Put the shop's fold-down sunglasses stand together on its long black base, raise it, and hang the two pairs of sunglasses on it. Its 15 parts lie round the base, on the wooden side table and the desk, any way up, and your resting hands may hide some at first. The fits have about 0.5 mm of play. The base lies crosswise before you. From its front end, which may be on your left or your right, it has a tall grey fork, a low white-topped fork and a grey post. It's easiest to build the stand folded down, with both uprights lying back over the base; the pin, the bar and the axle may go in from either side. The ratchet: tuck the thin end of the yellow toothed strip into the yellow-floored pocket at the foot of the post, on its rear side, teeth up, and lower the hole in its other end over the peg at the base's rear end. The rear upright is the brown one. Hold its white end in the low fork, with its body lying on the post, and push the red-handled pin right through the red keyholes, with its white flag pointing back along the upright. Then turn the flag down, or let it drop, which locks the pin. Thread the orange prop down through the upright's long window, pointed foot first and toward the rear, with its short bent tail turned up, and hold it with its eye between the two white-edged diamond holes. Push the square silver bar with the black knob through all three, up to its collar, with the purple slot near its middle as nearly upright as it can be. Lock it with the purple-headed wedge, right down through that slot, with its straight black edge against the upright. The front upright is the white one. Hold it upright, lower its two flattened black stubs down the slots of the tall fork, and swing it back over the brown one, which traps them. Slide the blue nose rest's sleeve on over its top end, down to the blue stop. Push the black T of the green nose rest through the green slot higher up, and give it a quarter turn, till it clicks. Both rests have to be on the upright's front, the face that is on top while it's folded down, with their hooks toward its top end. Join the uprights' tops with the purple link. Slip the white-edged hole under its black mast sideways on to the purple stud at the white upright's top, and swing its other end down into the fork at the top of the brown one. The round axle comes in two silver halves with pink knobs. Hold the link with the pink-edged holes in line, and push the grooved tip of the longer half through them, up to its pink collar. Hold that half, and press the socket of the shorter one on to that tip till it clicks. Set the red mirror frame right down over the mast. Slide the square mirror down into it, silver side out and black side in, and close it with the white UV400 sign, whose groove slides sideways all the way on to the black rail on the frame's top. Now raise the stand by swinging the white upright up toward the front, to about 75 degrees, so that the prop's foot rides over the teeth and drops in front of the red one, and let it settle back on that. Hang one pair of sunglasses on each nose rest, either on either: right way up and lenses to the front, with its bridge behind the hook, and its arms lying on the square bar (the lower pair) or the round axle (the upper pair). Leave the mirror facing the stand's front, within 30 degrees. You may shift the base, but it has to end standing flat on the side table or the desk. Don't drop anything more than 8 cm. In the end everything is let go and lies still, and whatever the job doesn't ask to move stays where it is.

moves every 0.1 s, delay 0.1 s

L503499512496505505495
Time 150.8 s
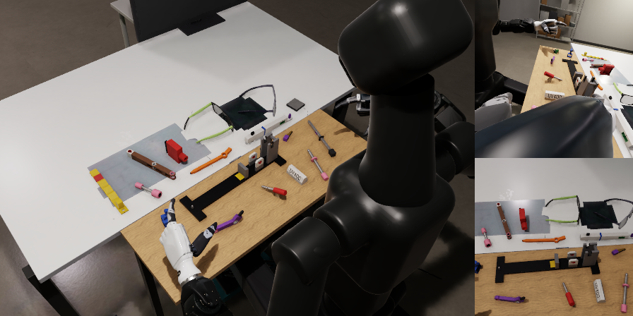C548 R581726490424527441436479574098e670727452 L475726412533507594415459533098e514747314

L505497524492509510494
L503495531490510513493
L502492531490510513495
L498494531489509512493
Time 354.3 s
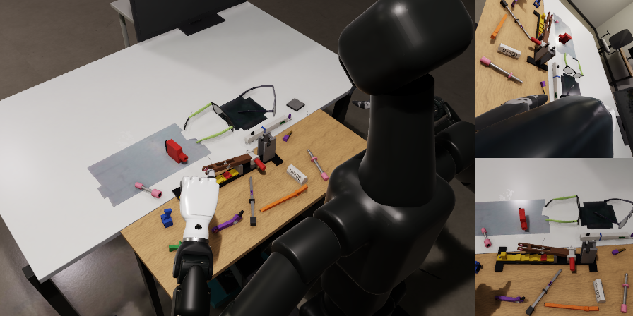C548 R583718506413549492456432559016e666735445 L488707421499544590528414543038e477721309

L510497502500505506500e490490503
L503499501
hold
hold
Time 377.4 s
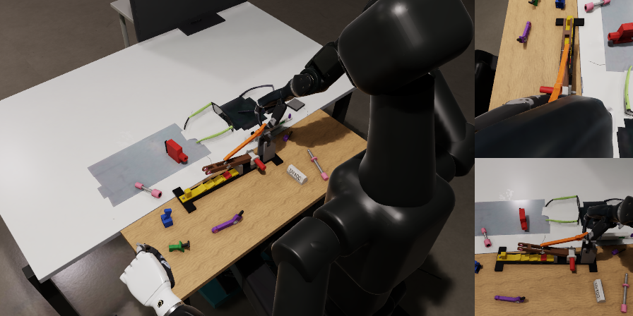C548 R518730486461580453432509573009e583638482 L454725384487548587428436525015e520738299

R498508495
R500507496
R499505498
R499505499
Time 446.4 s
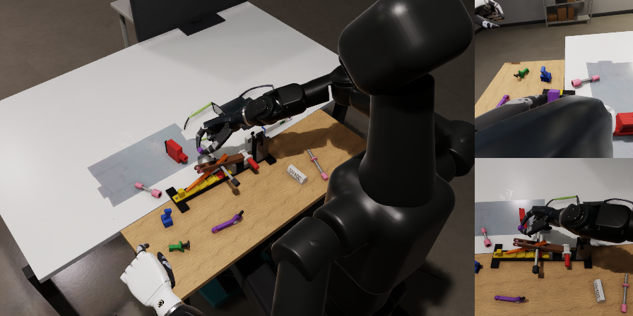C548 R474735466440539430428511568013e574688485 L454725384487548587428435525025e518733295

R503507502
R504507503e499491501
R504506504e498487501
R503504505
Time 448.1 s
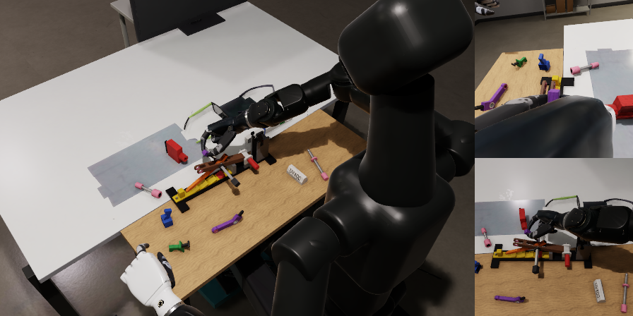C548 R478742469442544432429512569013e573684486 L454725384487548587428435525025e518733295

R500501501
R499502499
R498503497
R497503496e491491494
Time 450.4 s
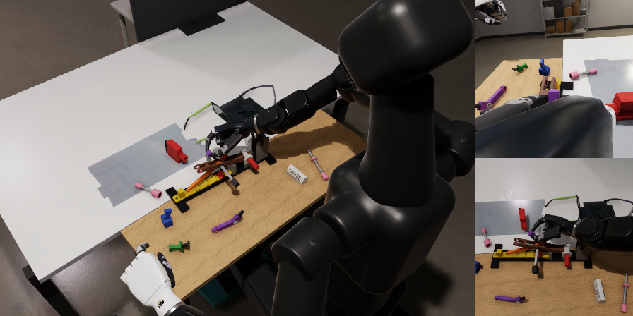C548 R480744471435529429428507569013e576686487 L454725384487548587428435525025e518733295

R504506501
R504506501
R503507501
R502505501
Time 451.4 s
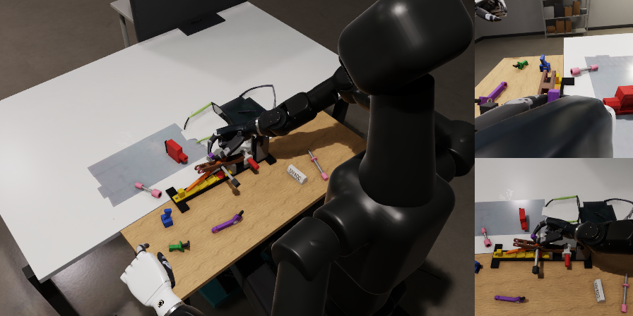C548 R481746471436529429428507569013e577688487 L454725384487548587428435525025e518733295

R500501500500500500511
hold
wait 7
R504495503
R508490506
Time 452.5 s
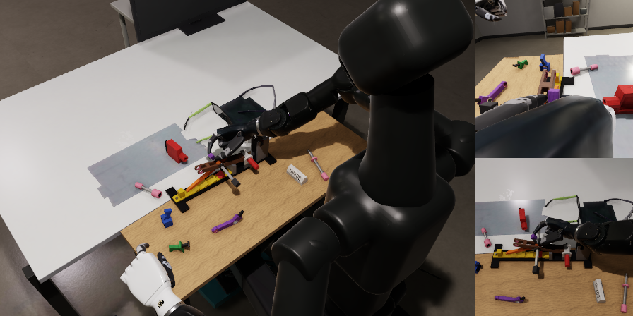C548 R482746472435530430428507569017e578687488 L454725384487548587428435525025e518733295

R511487511
R511486513
R506491509
R502496503
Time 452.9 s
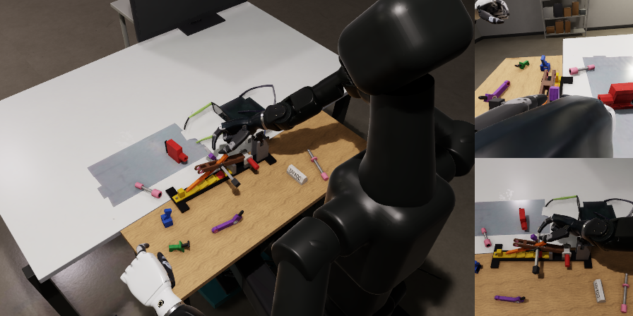C548 R485742476435530430429507570017e581685490 L454725384487548587428435525025e518733295

hold
hold
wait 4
R500500500499500500515
R500500500499500500515
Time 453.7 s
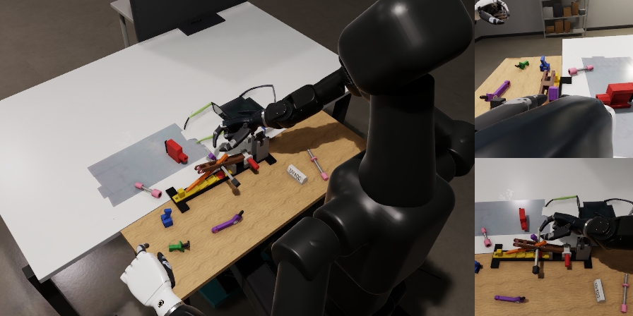C548 R485742476435530430428507569023e581684490 L454725384487548587428435525025e518733295

R500500501500500500509
hold
hold
hold
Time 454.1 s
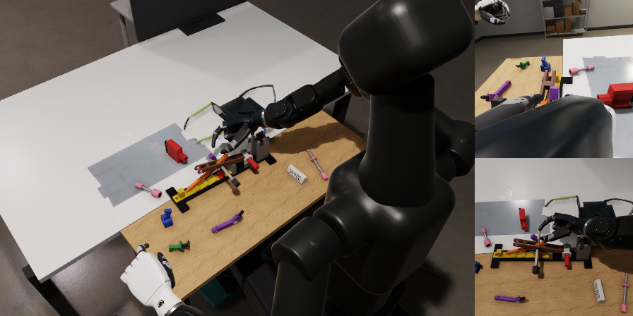C548 R485742475436529429428507569029e582683490 L454725384487548587428435525025e518733295

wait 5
R499492494500497501500e501497501
R497470482502489502500e503488502
R496445471506481504500e505478504
R497428469509478506500e507471504
R501430475509481506500e507471504
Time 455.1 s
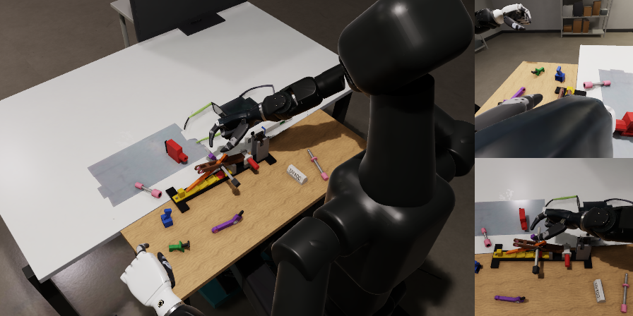C548 R485726464453532418414501550029e583679491 L454725384487548587428435525025e518733295

R503451486507488505500e506479502
R502477496504495503500e503489501
R501495501
hold
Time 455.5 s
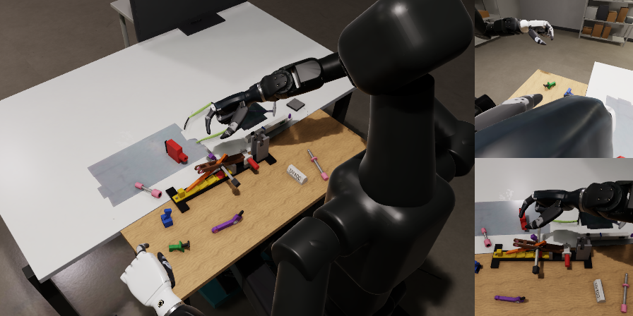C548 R486713461460535415409494540029e584673492 L454725384487548587428435525025e518733295

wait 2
R500501500e500500500
R501501497501499500500e500502500
R501500494503496501500e500505500
R501499489503494502500e500508500
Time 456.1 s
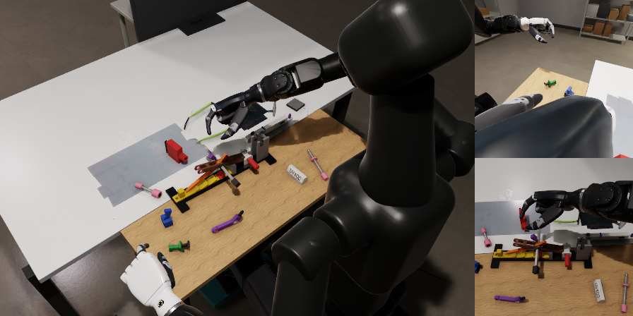C548 R486713460463538415407492537029e584674492 L454725384487548587428435525025e518733295

R502500488503493503500e499511500
R503501486505491503500e499514500
R503501485506491503500e499516499
R502500485506491504500e499518499
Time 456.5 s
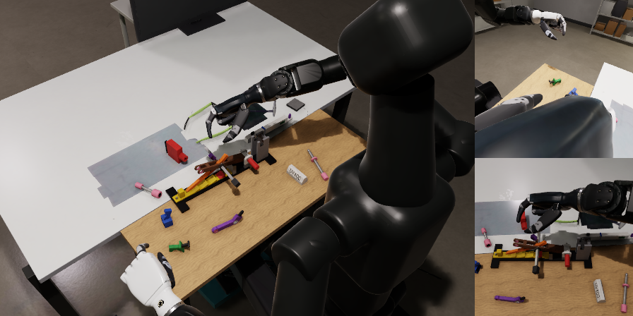C548 R487713456471545416404485524029e584678492 L454725384487548587428435525025e518733295

R503501488507491505500e500520499
R502501492509492505500e500522498
R502502496510493505500e500523498
R501502499510495505500e501524497
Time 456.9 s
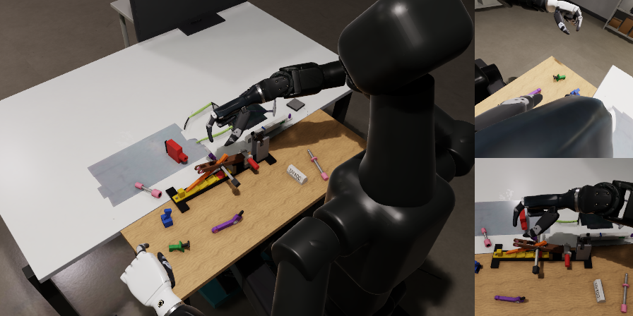C548 R488713454477555420404476512029e584685491 L454725384487548587428435525025e518733295

R501503505510497504500e501525496
R500503510510499504500e502526496
R499503516510502504500e503527495
R500504521511504504500e503527495
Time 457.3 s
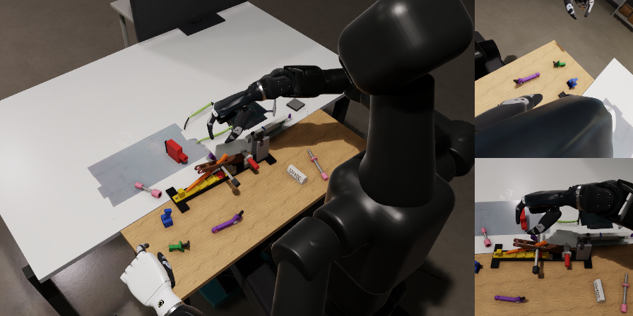C548 R488714460474568432405469505030e585693490 L454725384487548587428435525025e518733295

R501504525510506503500e504526494
R503504530509509502500e504526493
R505505534509511501500e505525493
R507506536507512501500e505524493
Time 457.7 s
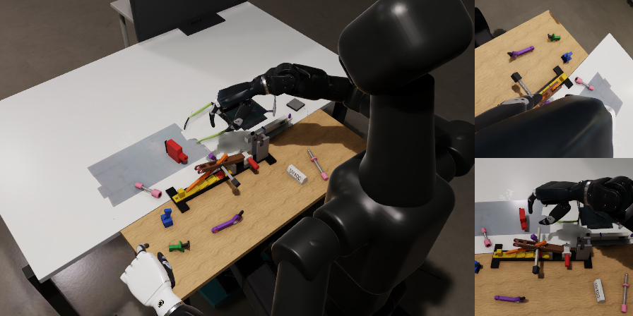C548 R489715476463579451407464511030e587703488 L454725384487548587428435525025e518733295

R509506537506513500500e505523492
R512507538505514499500e504522492
R514507536504514499500e504521492
R515508535503514499500e504519492
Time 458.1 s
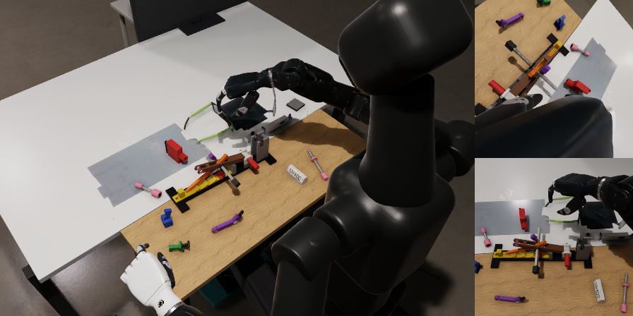C548 R493717491457584466410464524030e588710485 L454725384487548587428435525025e518733295

R516509532501513498500e504517493
R516509527500512498500e503515493
R515508523500511499500e503513494
R513507518500509499500e503510495
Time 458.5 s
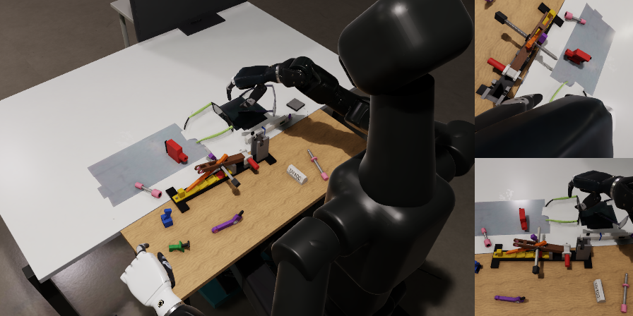C548 R500720504454586477415465539030e590715483 L454725384487548587428435525025e518733295

R510506513500506499500e502508496
R506503506499503500500e501505497
R502502501e500502498
hold
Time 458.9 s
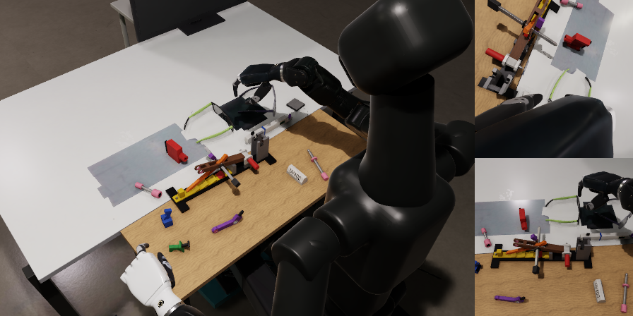C548 R503721508454586479417466544030e590718482 L454725384487548587428435525025e518733295

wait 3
R501503501500501500500e499503498
R505511508500505499500e499510493
R511524514500509498500e498520485
R517538517499512496500e499529478
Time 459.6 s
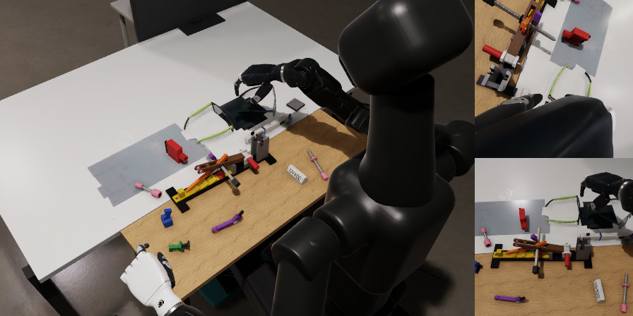C548 R505724512453587485420465549030e590722479 L454725384487548587428435525025e518733295

R525551517497515494500e500535471
R532561515495517492500e501537467
R537565510493517491500e502535465
R537562504493515491500e502531467
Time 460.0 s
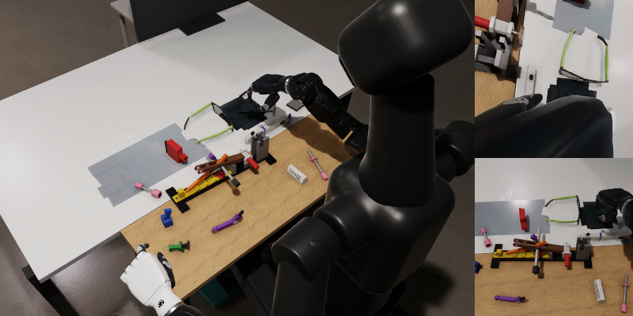C548 R518743521459591494431474568030e590733469 L454725384487548587428435525025e518733295

R532551499494512492500e502524472
R520535496495507495500e501515481
R508517496497502498500e500507491
R501505498
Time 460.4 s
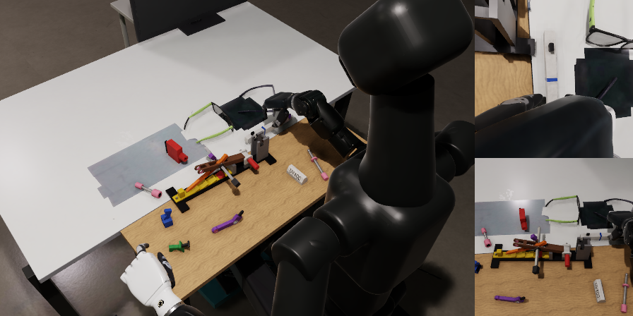C548 R527757521466594493438483577030e591740461 L454725384487548587428435525025e518733295

hold
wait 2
R498506500
R496510499
R496511498
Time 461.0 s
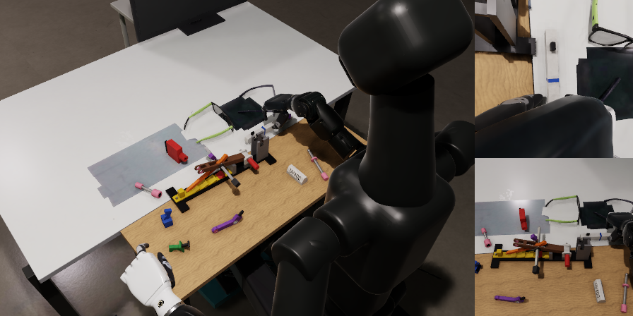C548 R527758521465594494438482577030e590740460 L454725384487548587428435525025e518733295

R498509498e491503490
R498508499e490503490
R495508497
R496508497
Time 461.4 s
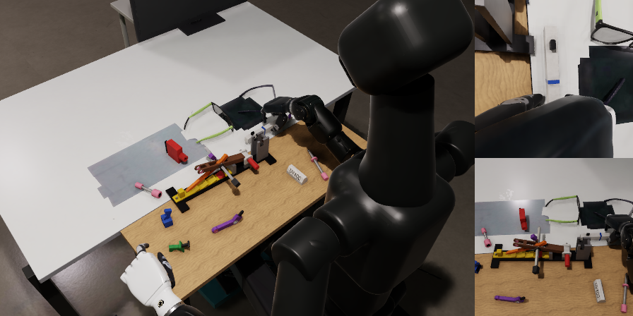C548 R525762521466594493438483577030e588741457 L454725384487548587428435525026e518733295

R498508499
R498508499
R499506499
R500503499e495500496
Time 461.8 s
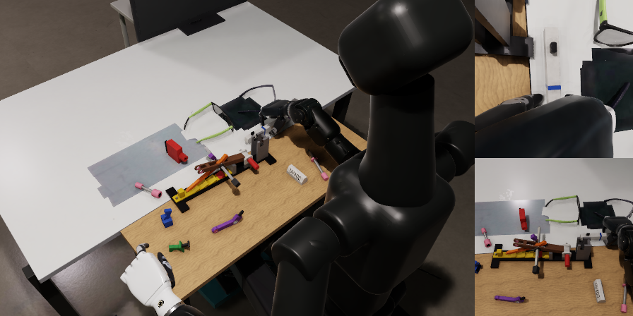C548 R525764521466594493438483577030e588742456 L454725384487548587428435525026e518733295

Re496500497
hold
hold
hold
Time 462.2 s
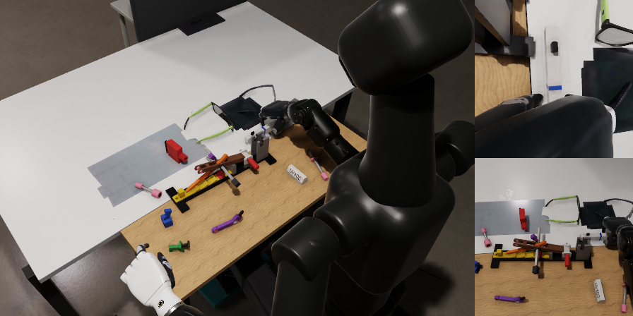C548 R525764521466594493438483577030e587742456 L454725384487548587428435525026e518733295

hold
R500500501499500500467
R500500501500500500467
R500500500500500500489
R500500500500500500489
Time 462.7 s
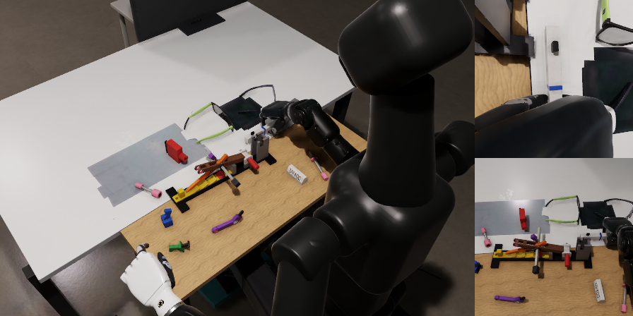C548 R525764521466594493438483577016e587741456 L454725384487548587428435525026e518733295

R500500500500500500489
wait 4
R501477503501500499490
R501454505503500499490
R499448516513499500490
R498454524520498500490
R500466521520498498490
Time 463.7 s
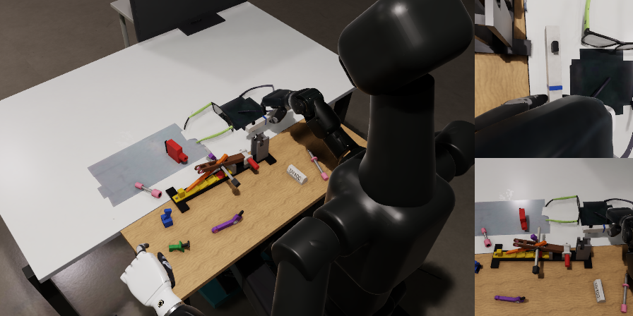C548 R525750525468595504437476574016e586739460 L454725384487548587428435525026e518733295

R501470519519498497490
R500468516520497497490
R499467515520496497490
R498467512519495497490
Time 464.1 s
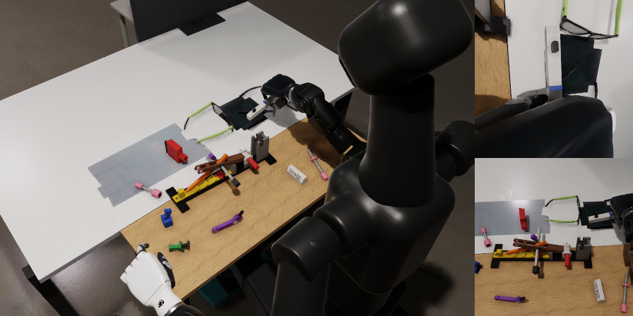C548 R526738532472591529432460561016e589737463 L454725384487548587428435525026e518733295

R498467510519496497490
R498467507519496498490
R496468505519494498490
R496470503519494497490
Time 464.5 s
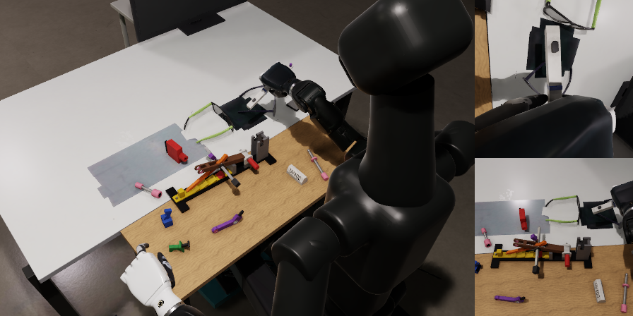C548 R524727535472584547427450547016e591737466 L454725384487548587428435525026e518733295

R497472501519495496490
R496473497518494496490
R495474495518493496490
R495476493518492496490
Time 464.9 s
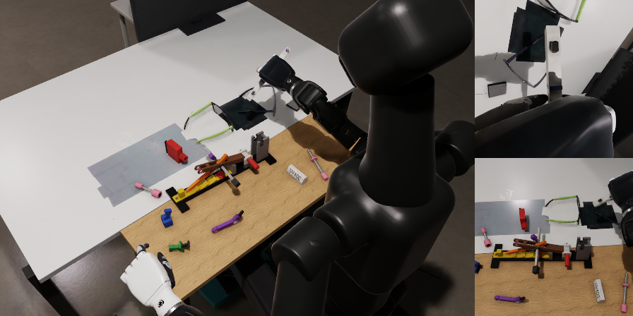C548 R522716534471569566421444524016e596736469 L454725384487548587428435525026e518733295

R494478492517492496490
R494480489517492496490
R494481488517492496490
R494484485517491495490
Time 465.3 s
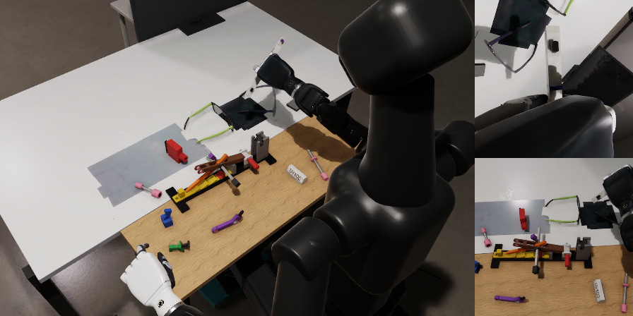C548 R519709530467556576416445504016e600735471 L454725384487548587428435525026e518733295

R495486484516491495490
R495488482516490495490
R495491480516490495490
R496494478515490494490
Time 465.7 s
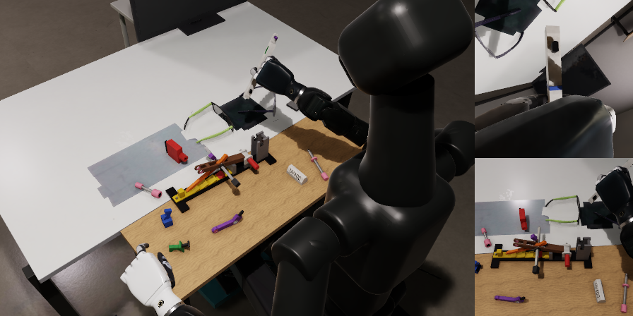C548 R515704523459541582414453481016e605733474 L454725384487548587428435525026e518733295

R496497477515490494490e520492511
R498499476515489494490e522490512
R499500477515489493490
R501501476514489493490
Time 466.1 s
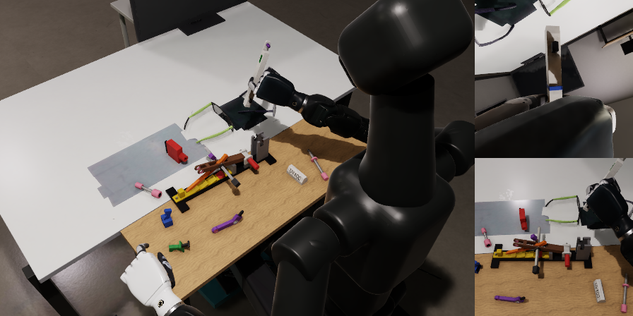C548 R513704513450529581415467459016e612731477 L454725384487548587428435525026e518733295

R501505474513488493490
R503509472512487493490
R505513473512488492490
R507514475511489492490
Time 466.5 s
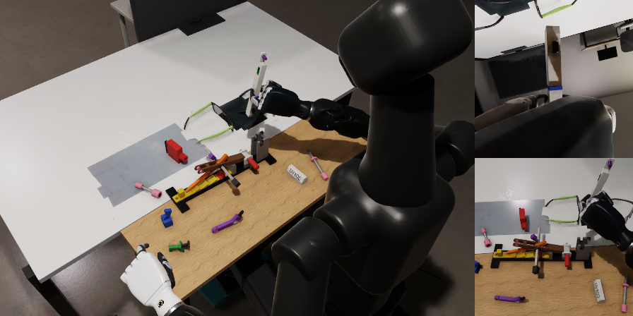C548 R513707501438521576422484440016e619728479 L454725384487548587428435525026e518733295

R507514479508490493490e519488508
R507511483506492495490e516488508
R505503490505495498490
R503502494503497499490
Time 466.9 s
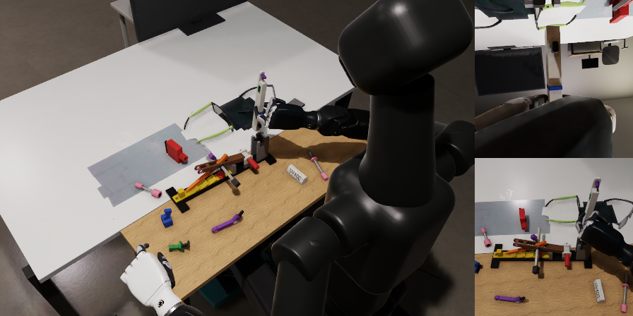C548 R515714494432521570428496431016e625726481 L454725384487548587428435525026e518733295

R502504495502498500490
R502506496502498500490
R501506497
R501506497501499500490
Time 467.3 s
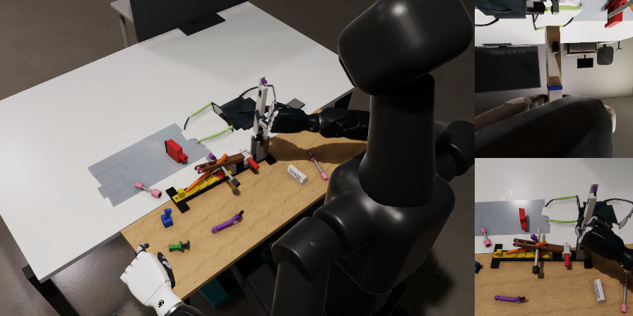C548 R515716492430520569430498429016e626726481 L454725384487548587428435525026e518733295

R501505497
R501505497501499500490
R501504497501499500490
R501502498
